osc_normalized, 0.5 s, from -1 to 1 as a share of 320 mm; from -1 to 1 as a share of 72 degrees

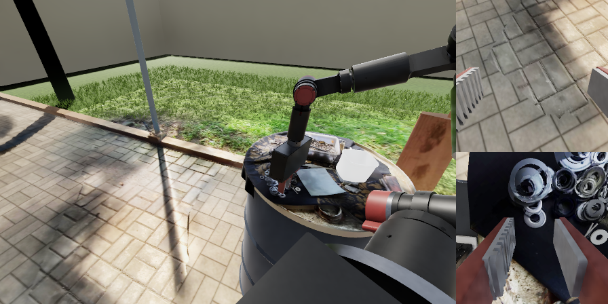R 332 -463 46, 0 1 -100, 11 -99 -1, 27. L 548 406 -423, 74 3 -67, 1 -100 -3, 70. Base. Head -40 33. Camera 91 -31 483, 64 -53 -56, -63 -77 1

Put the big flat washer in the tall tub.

[0.002, 0.000, -0.012, -0.001, -0.001, 0.004, 0.27, 0.000, 0.000, 0.000, 0.000, 0.000, 0.000, -1.00, 0.000, 0.000, 0.000, 0.000, 0.000]
